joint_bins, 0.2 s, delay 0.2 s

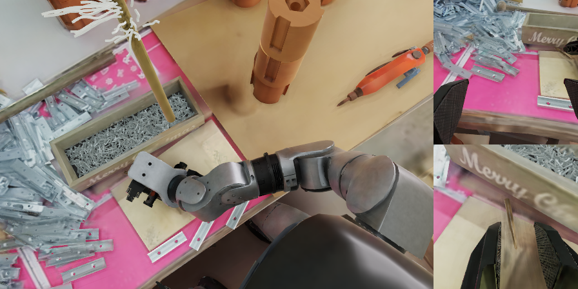R joints -30 -15 46 2 53 28 -48, 316 -9 36, 76 15 -63, 20 -98 0, 27. L joints 53 19 -8 -41 -7 -6 -1, 163 150 124, 95 -12 -31, -13 -99 -2, 82. Camera 119 16 756, 17 -21 -96, -79 -62 0

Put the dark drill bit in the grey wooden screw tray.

128 130 129 136 125 123 133 81 128 128 128 128 128 128 128 255
